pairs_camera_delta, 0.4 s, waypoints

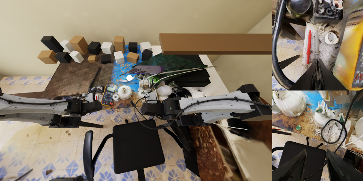R 88 104 568, -24 -1 97, 91 -36 22, 47. L -316 106 654, 0 -8 100, 96 -27 -2, 7. Camera 657, 1 -45 -89

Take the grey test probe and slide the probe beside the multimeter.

R: position x=+3 y=+0 z=+4 rotation rx=+0.1 ry=+0.9 rz=-0.5 grip=+1 | L: position x=-3 y=+0 z=+1 rotation rx=+0.2 ry=-0.6 rz=+0.1 grip=-7
